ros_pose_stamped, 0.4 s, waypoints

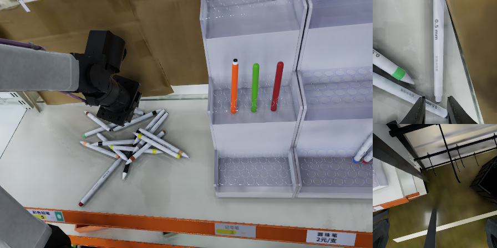R 275 -353 302, 45 1 -89, -1 -100 -2, 90. L 361 377 35, 37 15 -92, 93 -8 36, 20. Camera 57 6 550, 47 35 -81, 37 -91 -18
right_pose: {position: {x: 0.2755, y: -0.3529, z: 0.3018}, orientation: {x: -0.973, y: 0.008, z: -0.229, w: 0.008}}
right_gripper: {position: 0.0896}
left_pose: {position: {x: 0.3615, y: 0.3771, z: 0.0345}, orientation: {x: 0.712, y: 0.672, z: 0.189, w: 0.076}}
left_gripper: {position: 0.0195}

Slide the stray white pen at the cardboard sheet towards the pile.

right_pose: {position: {x: 0.2755, y: -0.3527, z: 0.3020}, orientation: {x: -0.973, y: 0.008, z: -0.230, w: 0.008}}
left_pose: {position: {x: 0.3707, y: 0.3866, z: 0.0232}, orientation: {x: 0.686, y: 0.689, z: 0.233, w: 0.016}}
left_gripper: {position: 0.0129}
